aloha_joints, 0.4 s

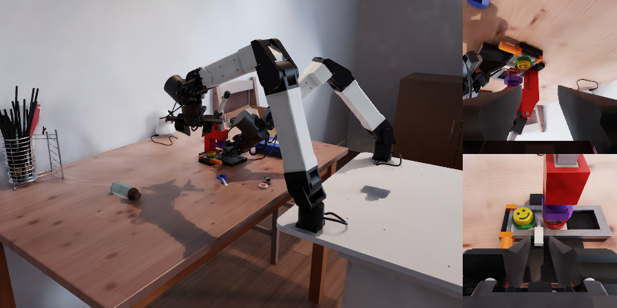R joints 47 134 89 -5 41 37, 450 30 37, 81 -7 -59, -9 -100 0, 26. L joints -4 108 87 -39 32 48, 455 188 145, 39 -54 -74, 84 53 5, 38. Camera -343 1109 502, 55 -77 -33, -81 -58 1
[-0.066, 1.876, 1.514, -0.677, 0.554, 0.833, 0.44, 0.826, 2.344, 1.558, -0.092, 0.719, 0.639, 0.29]

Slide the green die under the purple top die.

[-0.066, 1.876, 1.514, -0.677, 0.554, 0.833, 0.44, 0.819, 2.363, 1.569, -0.072, 0.716, 0.617, 0.29]
